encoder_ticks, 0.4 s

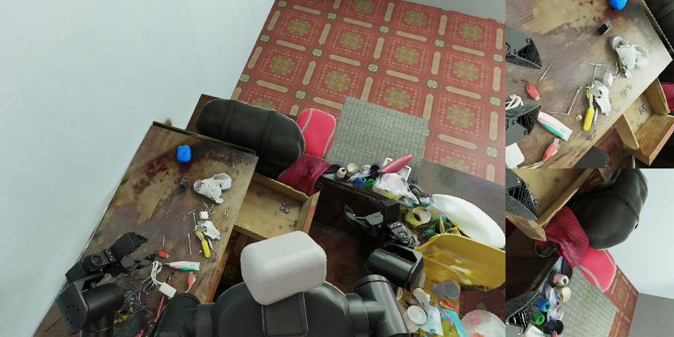R joints 19 -6 -28 -152 18 69 59, 374 -346 120, 79 19 -59, 24 -97 1, 92. L joints 48 35 65 -150 1 42 -89, 239 391 174, 36 -36 -86, -85 -51 -14, 46. Camera 31 53 1198, 42 -2 -91, -6 -100 -1
2267,1977,1726,313,2258,2836,2719,92,2599,2445,2785,344,2056,2521,1041,46

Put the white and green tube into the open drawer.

2267,1977,1726,313,2258,2836,2719,92,2743,2624,2681,302,1935,2445,1076,46
